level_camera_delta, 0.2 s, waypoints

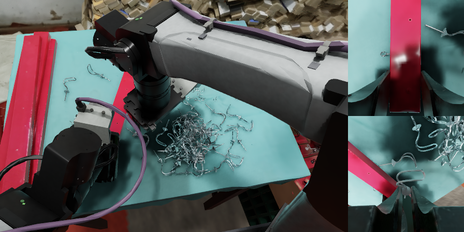R -29 469 212, 5 99 9, 69 3 -72, 12. L -114 526 174, 14 62 77, 98 0 -18, 39. Camera 549, 7 89 45, 100 -7 0

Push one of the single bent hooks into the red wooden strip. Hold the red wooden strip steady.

R525482520517486478488 L500500500500500500496
